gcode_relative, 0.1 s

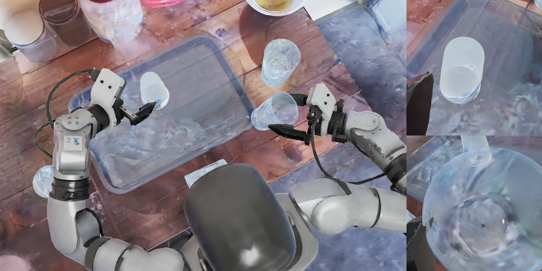R 189 -201 131, 68 66 -31, 61 -75 -25, 70. L 356 43 153, 28 -78 -56, -89 -43 15, 79. Camera 23 61 991, 22 -11 -97, -47 -88 -1

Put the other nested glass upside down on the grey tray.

T1 G91 G1 X5.8 Y14.7 Z11.6 A5.7 B-2.7 C1.1 S28.4
T2 G91 G1 X-7.2 Y3.8 Z10.6 A-4.7 B-0.5 C-0.9 S79.8
